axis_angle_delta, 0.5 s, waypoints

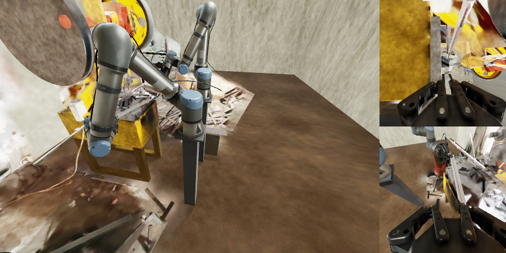R 343 -111 105, 22 66 -72, 95 -32 -1, 46. L 509 236 16, 34 -94 0, 0 0 100, 12. Camera -141 956 527, 17 -81 -57, -98 -21 0

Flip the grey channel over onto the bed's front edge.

right position: 0.9 0.2 -1.8; rotation: 0.89 -0.29 0.34 4.4; gripper: 4.6
left position: -2.1 0.5 0.6; rotation: 0.62 -0.46 -0.63 0.2; gripper: 0.0
